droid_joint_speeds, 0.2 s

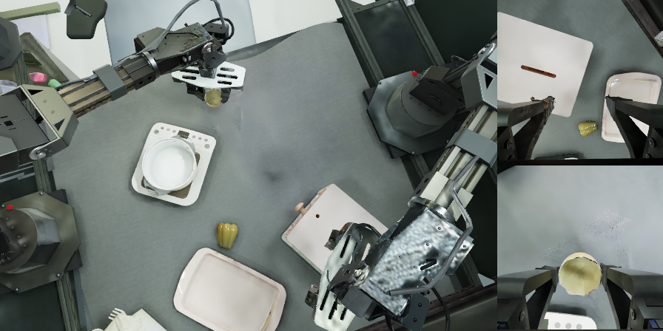R joints 21 37 -23 0 74 -39, -182 19 52, 1 -1 -100, 49 87 0, 39. L joints 34 17 -13 0 86 -103, 241 98 183, 0 -1 -100, 72 -69 1, 60. Camera 150 -3 756, -21 6 -98, 33 95 -1

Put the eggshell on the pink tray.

[-0.26, -0.39, 0.40, 0.00, -0.01, -0.26, 1.00, 0.00, 0.00, 0.00, 0.00, 0.00, 0.00, 0.05]
